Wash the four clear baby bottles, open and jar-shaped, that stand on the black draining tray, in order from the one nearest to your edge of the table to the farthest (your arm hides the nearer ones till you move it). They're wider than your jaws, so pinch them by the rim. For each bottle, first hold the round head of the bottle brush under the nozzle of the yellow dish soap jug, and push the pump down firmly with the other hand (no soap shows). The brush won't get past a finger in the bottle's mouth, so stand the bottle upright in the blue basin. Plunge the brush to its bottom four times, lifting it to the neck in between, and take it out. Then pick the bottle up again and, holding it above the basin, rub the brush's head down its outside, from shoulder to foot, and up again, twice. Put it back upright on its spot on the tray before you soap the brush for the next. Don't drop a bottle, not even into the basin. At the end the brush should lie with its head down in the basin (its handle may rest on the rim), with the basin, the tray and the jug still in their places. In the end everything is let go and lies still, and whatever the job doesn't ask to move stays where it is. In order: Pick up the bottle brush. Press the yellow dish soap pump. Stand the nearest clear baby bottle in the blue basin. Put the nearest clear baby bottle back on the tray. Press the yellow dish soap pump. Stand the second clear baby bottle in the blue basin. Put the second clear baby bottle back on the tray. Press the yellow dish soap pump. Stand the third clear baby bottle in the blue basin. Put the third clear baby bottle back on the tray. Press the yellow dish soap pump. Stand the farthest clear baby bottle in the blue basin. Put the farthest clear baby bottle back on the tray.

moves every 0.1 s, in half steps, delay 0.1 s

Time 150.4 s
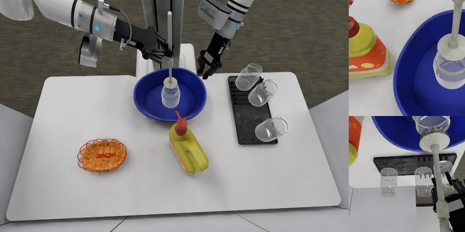C569 R504588332591541495505500600015e394546375 L530623338471589464455521587026e603538386

hold
R502506502
R502514502
R500526502
R498532500
R498534502
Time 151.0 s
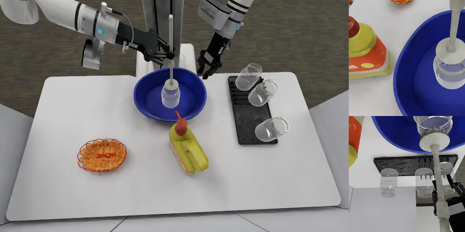C569 R505591332591541495505501600015e395548376 L530623338471589464455521587026e603538386

R498532504
R498534504
R498532502
R498530502
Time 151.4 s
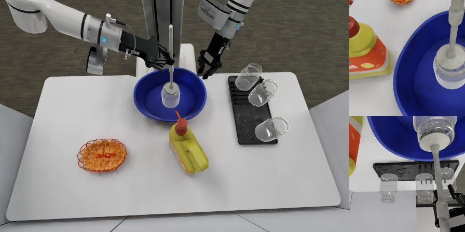C569 R505597332591541495505501600015e397551377 L530623338471589464455521587026e603538386

R498530504
R498532504
R498532504
R498532504
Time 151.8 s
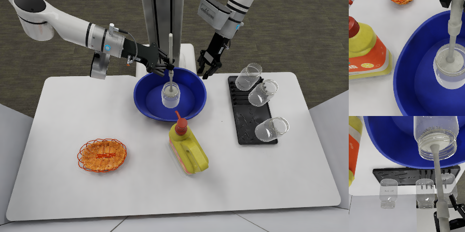C569 R504603331591541495505502600015e399555377 L530623338471589464455521587026e603538386

R500532504
R500532504
R500530504
R498530504
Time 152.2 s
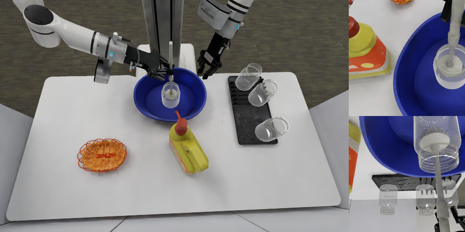C569 R504609332591542495505501600015e402557378 L530623338471589464455521587026e603538386

R498530502
R500530502
R500530502
R500528502
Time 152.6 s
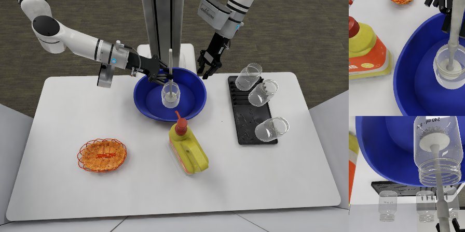C569 R504615332591542495505501600015e405560379 L530623338471589464455521587026e603538386

R500528502
R502526502
R502516502
R502506502
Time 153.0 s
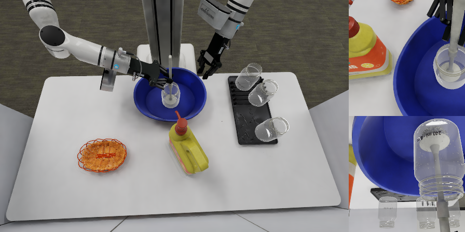C569 R504620332591542495505501600015e408562379 L530623338471589464455521587026e603538386

R502490502
R500478502
R496472500
R492476500
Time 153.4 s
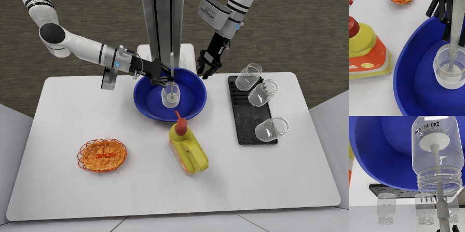C569 R505616332591541496505500600015e406561379 L530623338471589464455521587026e603538386

R492476500
R492476500
R492476498
R494476500
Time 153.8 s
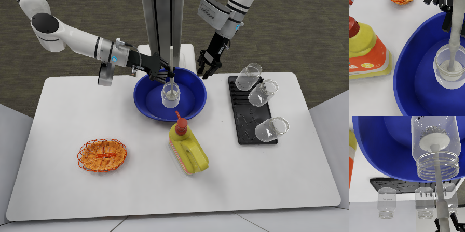C569 R505610332591541496505500600015e403558378 L530623338471589464455521587026e603538386

R494476500
R494474500
R494474498
R496474498
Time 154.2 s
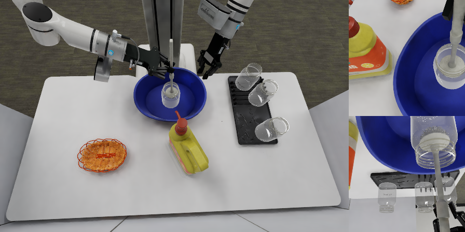C569 R505604332591541495505500600015e400556378 L530623338471589464455521587026e603538386

R496474498
R496474500
R496474500
R496498498
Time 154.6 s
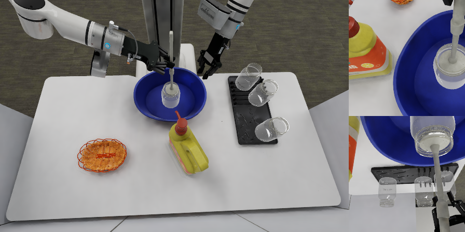C569 R505599332591541496505500600015e398553377 L530623338471589464455521587026e603538386

R496522498
R498530500
R498532504
R498532504
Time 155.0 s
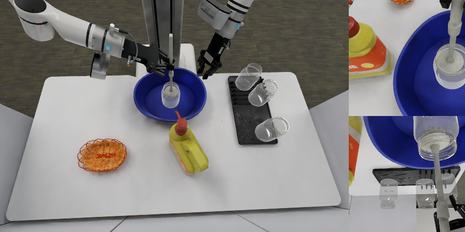C569 R504603332591541495505502600015e399555377 L530623338471589464455521587026e603538386

R500532504
R500530504
R498528504
R498528502
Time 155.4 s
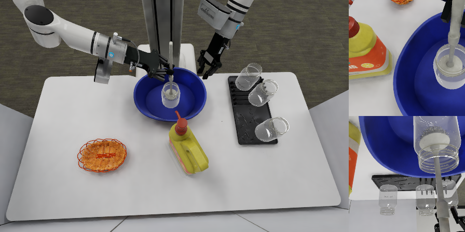C569 R504609332591542495505501600015e402557378 L530623338471589464455521587026e603538386

R500530502
R500530502
R500530504
R500530502
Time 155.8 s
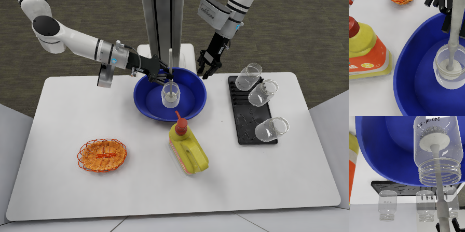C569 R504615332591542495505501600015e405560379 L530623338471589464455521587026e603538386

R500528502
R500528502
R502516502
R502506502
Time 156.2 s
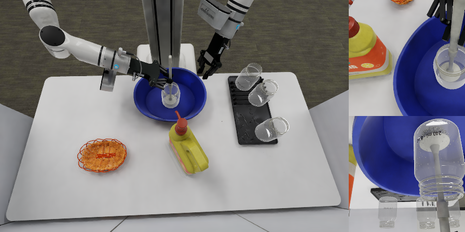C569 R504620332591541495505501600015e408562379 L530623338471589464455521587026e603538386

R500490502
R500478502
R496472500
R492476500
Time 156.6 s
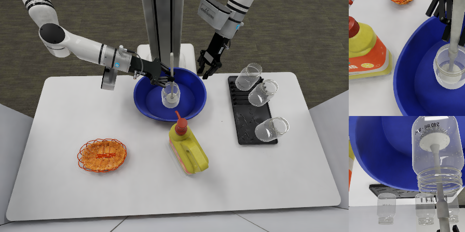C569 R505616332591541496505500600015e406561379 L530623338471589464455521587026e603538386

R492476500
R494476500
R494476500
R494476500
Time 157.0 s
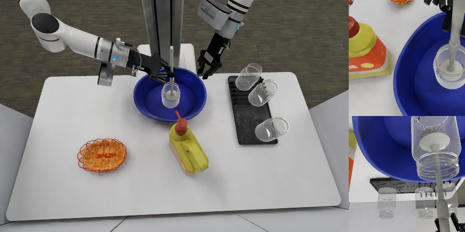C569 R505610332591541496505500600015e403558378 L530623338471589464455521587026e603538386

R492476498
R494476498
R494474498
R496472500
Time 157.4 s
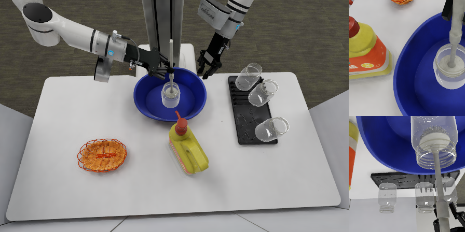C569 R505604332591541496505500600015e400556378 L530623338471589464455521587026e603538386

R496474500
R496474500
R496474498
R496498498
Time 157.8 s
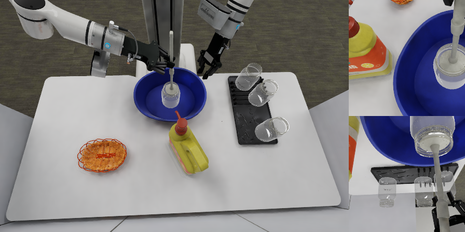C569 R505599332591541496505500600015e398553377 L530623338471589464455521587026e603538386

R496520498
R496530500
R498532504
R500532504
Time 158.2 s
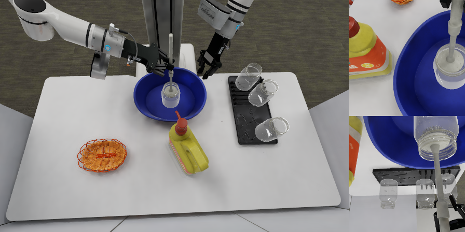C569 R504603331591541495505502600015e399555377 L530623338471589464455521587026e603538386

R500532504
R498532504
R498528504
R500528502
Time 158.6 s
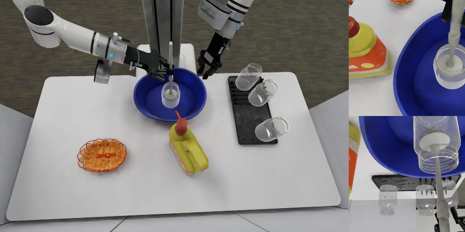C569 R504609332591542495505501600015e402557378 L530623338471589464455521587026e603538386

R500530502
R500530502
R500528502
R500528502
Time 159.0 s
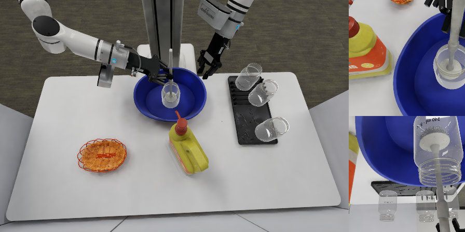C569 R504615332591542495505501600015e405560379 L530623338471589464455521587026e603538386

R500528504
R502528502
R502516502
R502506502
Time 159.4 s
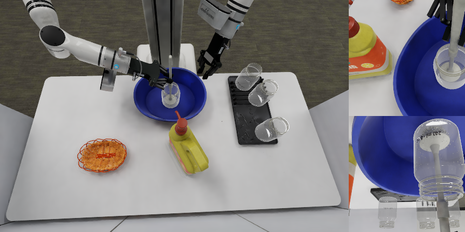C569 R504620332591542495505501600015e408562379 L530623338471589464455521587026e603538386

R500490502
R500478502
R496472500
R492476500
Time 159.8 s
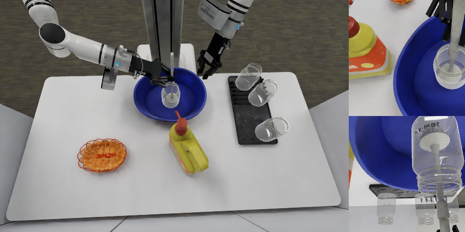C569 R505616332591541496505500600015e406561379 L530623338471589464455521587026e603538386

R492476498
R492476500
R494476500
R494476500
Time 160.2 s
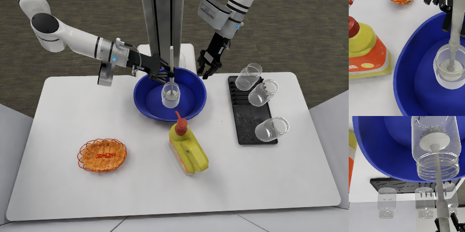C569 R505610332591541496505500600015e403558378 L530623338471589464455521587026e603538386

R494476498
R494474498
R494474500
R496474500
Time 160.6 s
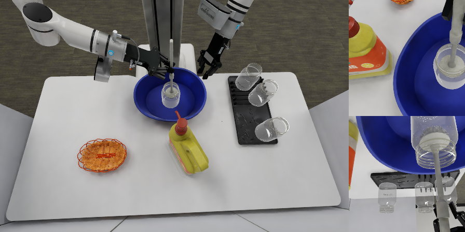C569 R505604332591541495505500600015e400556378 L530623338471589464455521587026e603538386

R496474498
R496472498
R496472498
R496498498
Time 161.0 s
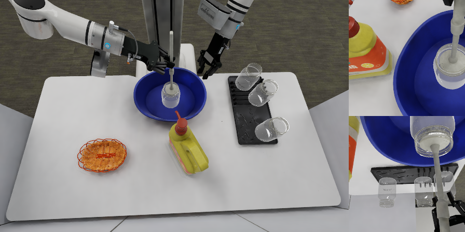C569 R505599332591541496505500600015e398553377 L530623338471589464455521587026e603538386

R496522498
R498532502
R498532504
R498532504
